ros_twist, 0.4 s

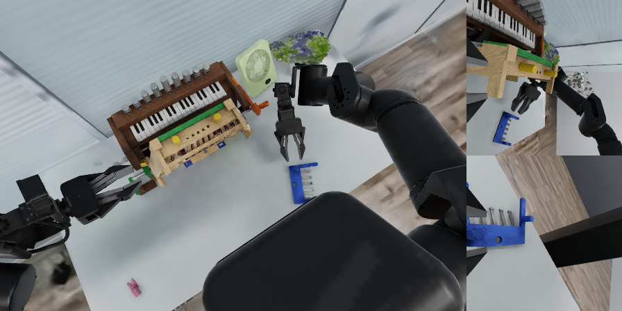R 274 -268 70, -83 27 -48, 44 86 -27, 33. L 382 153 313, 6 -94 -33, -100 -6 -1, 30. Camera 163 28 848, 26 -16 -95, -52 -85 0

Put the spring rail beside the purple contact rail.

right_twist: {linear: {x: 0.000, y: 0.000, z: 0.000}, angular: {x: 0.00, y: 0.00, z: 0.00}}
right_gripper: {position: 0.034}
left_twist: {linear: {x: -0.081, y: 0.078, z: -0.058}, angular: {x: 0.19, y: 0.24, z: 0.63}}
left_gripper: {position: 0.030}
